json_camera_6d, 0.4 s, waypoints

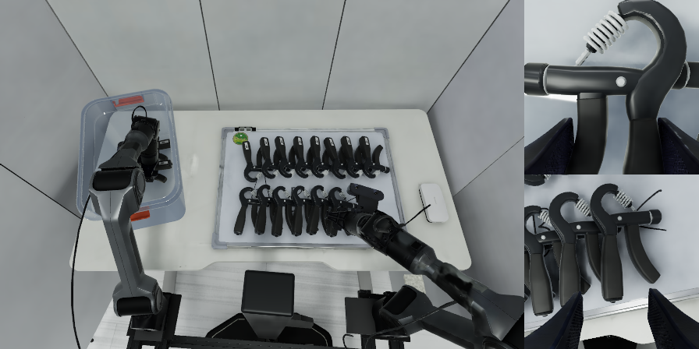R 222 117 843, -2 4 100, 96 27 1, 46. L -372 -12 1062, -23 54 81, -13 -84 52, 58. Camera 961, -1 -47 -88
{"right": {"position": [0.222, 0.117, 0.843], "rotation": [0.266, -0.963, 0.047, 0.964, 0.267, 0.013], "gripper": 0.046}, "left": {"position": [-0.372, -0.012, 1.062], "rotation": [-0.963, -0.015, -0.268, -0.132, -0.842, 0.523], "gripper": 0.058}}

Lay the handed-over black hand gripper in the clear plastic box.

{"right": {"position": [0.220, 0.124, 0.858], "rotation": [0.265, -0.963, 0.048, 0.964, 0.266, 0.011], "gripper": 0.047}, "left": {"position": [-0.372, -0.012, 1.063], "rotation": [-0.963, -0.016, -0.270, -0.132, -0.843, 0.522], "gripper": 0.022}}
